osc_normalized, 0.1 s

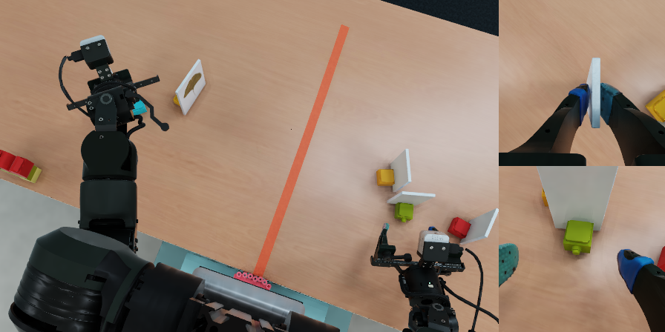R 266 -253 54, 84 24 -49, 27 -96 -1, 82. L 333 376 132, 48 44 -76, 65 -76 -3, 5. Camera 48 -2 915, 26 9 -96, 34 -94 0

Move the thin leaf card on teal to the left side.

[0.000, 0.000, 0.000, 0.000, 0.000, 0.000, -0.78, 0.000, 0.003, 0.007, 0.007, -0.004, 0.000, 0.18]
